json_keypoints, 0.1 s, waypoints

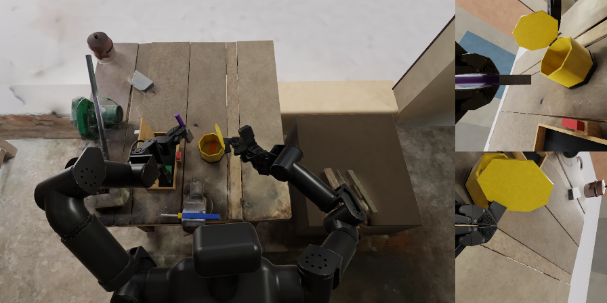R 573 -45 128, 66 39 -64, 51 -86 0, 0. L 576 164 237, 77 -42 -47, 25 89 -39, 18. Camera 17 -13 1265, 41 0 -91, -1 -100 0
{"right": {"points": [493.5, -91.5, 205.2, 567.8, -36.1, 128.2, 578.0, -53.4, 128.2]}, "left": {"points": [483.7, 214.5, 293.5, 581.3, 180.6, 229.6, 571.7, 146.8, 244.3]}}

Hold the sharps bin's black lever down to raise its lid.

{"right": {"points": [491.3, -87.8, 226.4, 565.6, -32.6, 149.4, 575.7, -49.8, 149.4]}, "left": {"points": [482.8, 215.5, 297.9, 579.4, 178.2, 236.5, 577.6, 161.3, 247.1]}}
